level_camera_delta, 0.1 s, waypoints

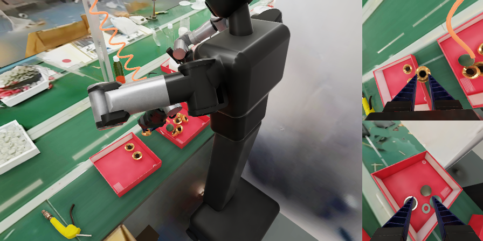R 188 863 1102, 70 71 -4, 17 -22 -96, 51. L -145 843 716, -38 89 24, 88 27 38, 31. Camera 942, 1 73 68, 100 -2 0

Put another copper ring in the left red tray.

R500500500500500500499 L454510466519460499490
